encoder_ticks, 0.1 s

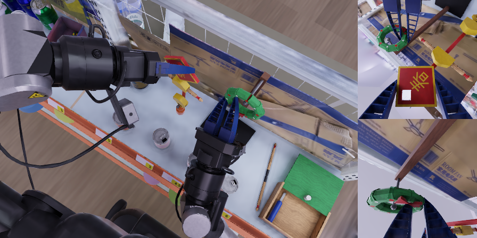R joints -32 -22 56 -123 -105 -58 -53, 440 15 295, 88 19 43, 11 80 -59, 18. L joints 25 114 62 -122 -60 -38 33, 421 137 364, 63 -60 -49, 11 70 -71, 65. Camera 201 4 843, 25 15 -96, 52 -85 0
1680,1797,2683,648,858,1384,1445,18,2334,3348,2755,662,1361,1621,2421,65

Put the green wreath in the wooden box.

1685,1799,2688,633,855,1379,1431,8,2334,3348,2755,662,1361,1621,2421,24
